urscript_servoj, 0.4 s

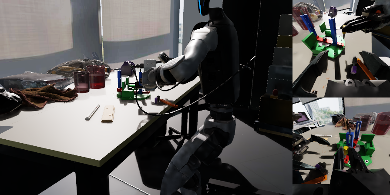R joints -23 -48 51 -33 51 8 -24, 277 5 90, 73 65 -21, 64 -76 -11, 10. L joints -7 69 -29 -25 -47 2 -24, 240 74 68, 44 -83 -35, -88 -47 1, 82. Camera -254 1065 312, 44 -86 -26, -89 -46 0
servoj([-0.4046, -0.8310, 0.8875, -0.5696, 0.8943, 0.1483, -0.4173]) # right
rq_move(223) # right
servoj([-0.1250, 1.1969, -0.5069, -0.4293, -0.8192, 0.0409, -0.4262]) # left
rq_move(1) # left

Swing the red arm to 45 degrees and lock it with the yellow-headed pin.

servoj([-0.4524, -0.7712, 0.9431, -0.4923, 0.8087, 0.2135, -0.4407]) # right
rq_move(255) # right
servoj([-0.1233, 1.2019, -0.4940, -0.4234, -0.8270, 0.0421, -0.4288]) # left
